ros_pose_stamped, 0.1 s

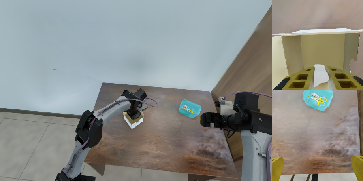R 271 -356 296, 45 0 -89, -3 -100 -2, 94. L 391 33 74, 17 -5 -98, -76 -64 -10, 15. Camera -46 0 864, 64 3 -77, 8 -100 3
right_pose: {position: {x: 0.2715, y: -0.3564, z: 0.2965}, orientation: {x: -0.972, y: 0.015, z: -0.233, w: 0.004}}
right_gripper: {position: 0.0944}
left_pose: {position: {x: 0.3908, y: 0.0331, z: 0.0737}, orientation: {x: -0.901, y: 0.424, z: -0.088, w: 0.012}}
left_gripper: {position: 0.0155}

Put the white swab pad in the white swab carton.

left_pose: {position: {x: 0.3962, y: 0.0308, z: 0.0577}, orientation: {x: -0.899, y: 0.423, z: -0.112, w: 0.008}}
left_gripper: {position: 0.0114}
